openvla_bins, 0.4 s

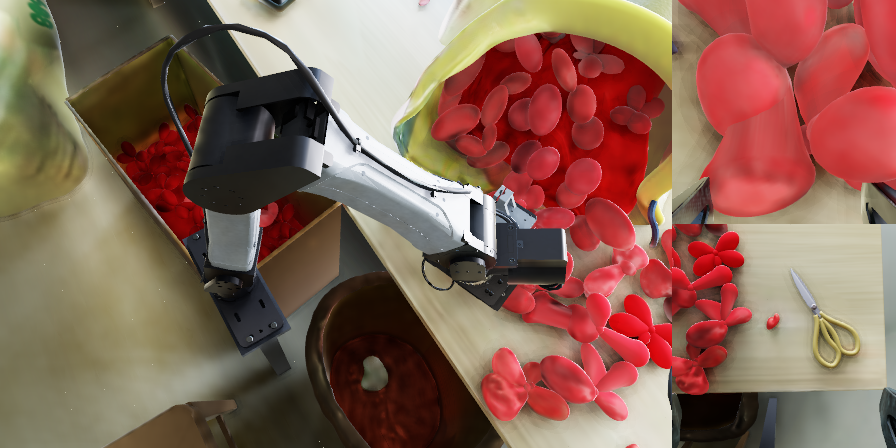R 337 224 381, 40 15 91, 53 77 -36, 98. L 205 63 750, 29 14 95, 76 57 -32, 73. Camera 753, 0 -42 -91

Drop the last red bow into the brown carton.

128 128 128 128 128 128 255 127 128 129 129 128 127 188
